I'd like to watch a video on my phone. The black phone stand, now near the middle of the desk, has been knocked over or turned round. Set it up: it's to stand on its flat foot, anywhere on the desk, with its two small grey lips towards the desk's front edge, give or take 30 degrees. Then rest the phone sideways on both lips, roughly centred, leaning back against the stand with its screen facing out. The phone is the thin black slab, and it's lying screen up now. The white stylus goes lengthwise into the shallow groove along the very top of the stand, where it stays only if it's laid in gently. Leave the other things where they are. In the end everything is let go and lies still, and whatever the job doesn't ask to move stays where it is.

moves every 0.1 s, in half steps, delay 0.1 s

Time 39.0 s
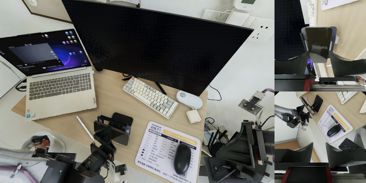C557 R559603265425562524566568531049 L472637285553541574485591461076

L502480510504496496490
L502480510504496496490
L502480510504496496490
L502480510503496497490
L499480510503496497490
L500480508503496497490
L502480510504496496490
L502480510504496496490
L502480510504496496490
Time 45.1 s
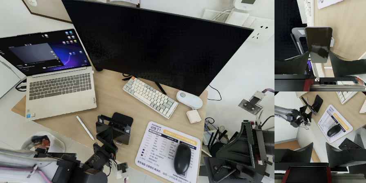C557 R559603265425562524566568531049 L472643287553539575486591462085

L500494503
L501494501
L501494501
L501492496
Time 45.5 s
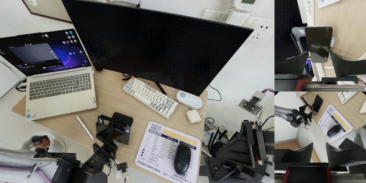C557 R559603265425562524566568531049 L472643287552539576486592462086

L500490492
L498482482
L499472469498498493500
L502460460497498489500
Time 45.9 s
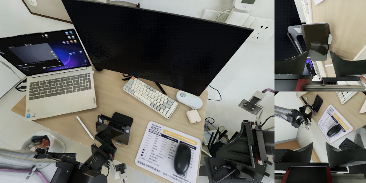C557 R559603265425562524566568531049 L468644285549542576477591465086

L506450456492496485500
L500452467488496492460
L499456477486494498460
L495462490482494508474
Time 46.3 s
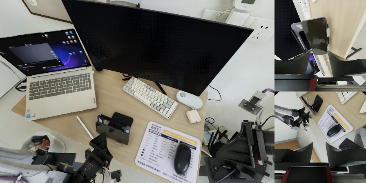C557 R559603265425562524566568531049 L464639282545545577470589465047

L496472496476496516500
L493476502470498521500
L490480505468500525500
L487480505466502528500
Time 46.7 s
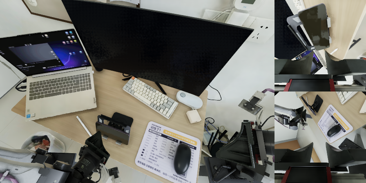C557 R559603265425562524566568531049 L459635283533559574456579457043

L487482505463506531500
L487480505459508530500
L487480505457510528500
L486480503456510527500
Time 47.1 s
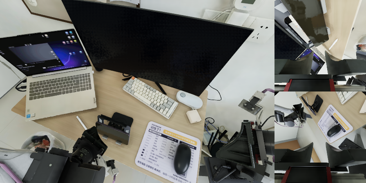C557 R559603265425562524566568531049 L454633286519573565444563446043

L486480503453512524500
L486480503448514520500
L487478502447514516500
L487478502445516512500
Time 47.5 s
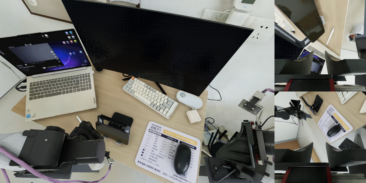C557 R559603265425562524566568531049 L446630290502589545435536433043

L489480500445518506500
L487490502443518499500
L490500502442518495500
L490520502442518486500
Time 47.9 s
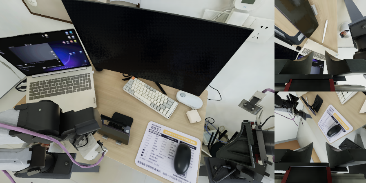C557 R559603265425562524566568531049 L439628294496598521433513427043

L494536503443518479500
L496546499448520473500
L496552493454520473500
L501548490462518473500
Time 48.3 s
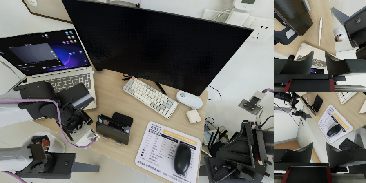C557 R559603265425562524566568531049 L435633297502600500433501426043

L511534488472516477500
L512526490478512477500
L512522493481510477500
L508522494482506478500
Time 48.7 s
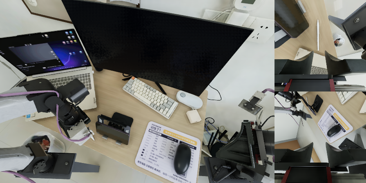C557 R559603265425562524566568531049 L433639297509599488430498428043

L510520493484506479500
L511516494485506481500
L514510494488506483500
L514512494490504482500
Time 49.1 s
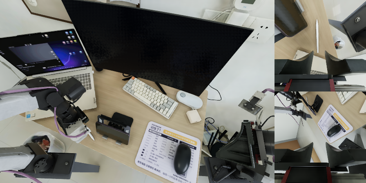C557 R559603265425562524566568531049 L431642298514597482429497429043

L511514494490502482500
L511512494491502483500
L514506494491504486500
L515502492493502488500
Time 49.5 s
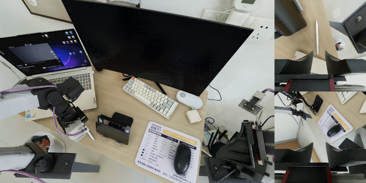C557 R559603265425562524566568531049 L431644298517596480429498430043

L515500492494502489500
L515498492495500490500
L514498494495500490500
L514498494495500490500
L514498494495500490500
L514498494495500490500
L514498494495500490500
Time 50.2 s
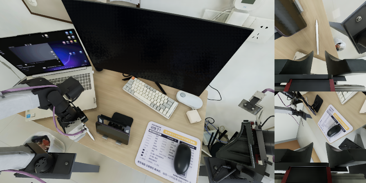C557 R559603265425562524566568531049 L431644298518596479429498430043

L511500494495500490500
L508500497497500494500
L506500497
hold
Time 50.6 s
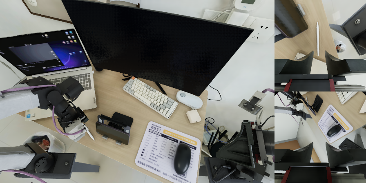C557 R559603265425562524566568531049 L432644297521595478429499430043

hold
L506506500
L507514501
L507530501
L507538498497502500500
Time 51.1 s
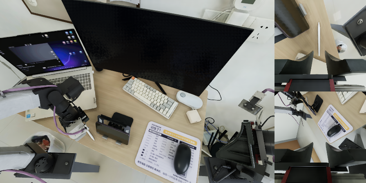C557 R559603265425562524566568531049 L433645298522595479429501430043

L505530494
L504526493
L504524496
L503524494
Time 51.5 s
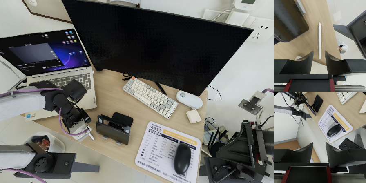C557 R559603265425562524566568531049 L434651299522595478429501430043

L501518493
L501516493
L503518494
L503518494
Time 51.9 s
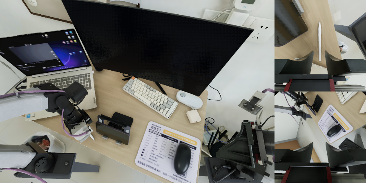C557 R559603265425562524566568531049 L434654299522595478429501430043

L501516493
L501512493
L503508494
L503504494
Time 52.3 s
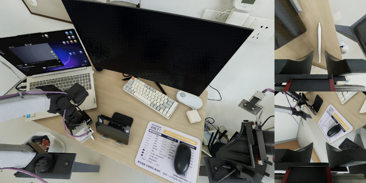C557 R559603265425562524566568531049 L434655298522595478429500430043

L503504494
L503504494
L503502494
L504502496
L504502496
L503502497
L503502497
L503502497
L503502497
L503502497
L503502497
hold
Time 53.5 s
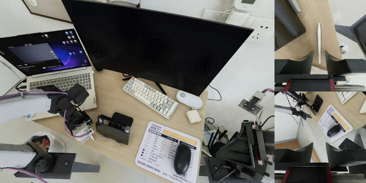C557 R559603265425562524566568531049 L434656298522595477428500430043

hold
hold
L501504499500500500460
L501506499500500500460
